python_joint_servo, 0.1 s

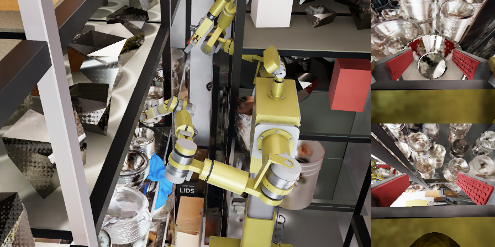R joints 7 68 -118 112 78 -143 -110, 418 -420 398, 56 1 -83, 0 -100 -1, 83. L joints -17 93 9 -78 -83 39 -35, 554 -135 165, 41 -65 -64, -84 -54 1, 75. Camera 164 1489 1263, 11 -82 -56, -99 -14 0
right.servo_j([0.119, 1.190, -2.066, 1.947, 1.353, -2.501, -1.925])
right.gripper.move(0.083)
left.servo_j([-0.294, 1.627, 0.159, -1.357, -1.441, 0.680, -0.617])
left.gripper.move(0.075)

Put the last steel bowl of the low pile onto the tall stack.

left.servo_j([-0.306, 1.592, 0.136, -1.372, -1.479, 0.697, -0.567])
left.gripper.move(0.083)
